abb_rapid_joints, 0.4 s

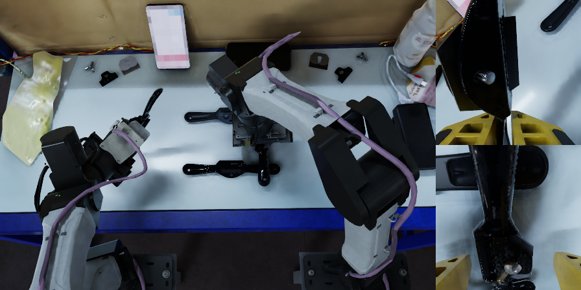R joints 36 112 76 -62 10 37, 275 -65 29, -1 -22 -98, -1 -98 22, 66. L joints 15 56 17 -7 28 54, 264 222 68, 71 -30 -63, -61 -71 -36, 10. Camera -17 8 838, 33 3 -94, -1 -100 -4
T_ROB_R: MoveAbsJ [36.3,111.9,76.1,-61.9,10.0,37.4], vmax, fine, tool0;
T_ROB_R: g_MoveTo 65.9;
T_ROB_L: MoveAbsJ [15.4,56.0,17.2,-7.5,28.4,53.9], vmax, fine, tool0;
T_ROB_L: g_MoveTo 10.1;

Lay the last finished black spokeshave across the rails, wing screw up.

T_ROB_R: MoveAbsJ [36.5,111.5,77.7,-63.9,9.9,37.5], vmax, fine, tool0;
T_ROB_R: g_MoveTo 66.0;
T_ROB_L: MoveAbsJ [18.9,70.5,12.5,35.1,48.8,71.2], vmax, fine, tool0;
T_ROB_L: g_MoveTo 0.0;
